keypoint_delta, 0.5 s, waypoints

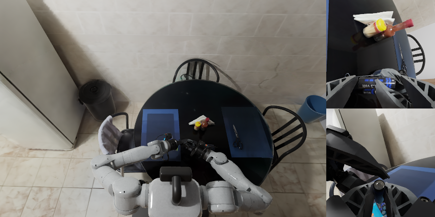R 152 1200 533, -83 2 56, 54 28 79, 13. L 145 1196 534, 75 50 43, 60 -79 -13, 61. Camera 1331, 0 83 56, 100 0 0

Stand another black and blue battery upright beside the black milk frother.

R530495485503530502499525494 L480494494494526502470517506
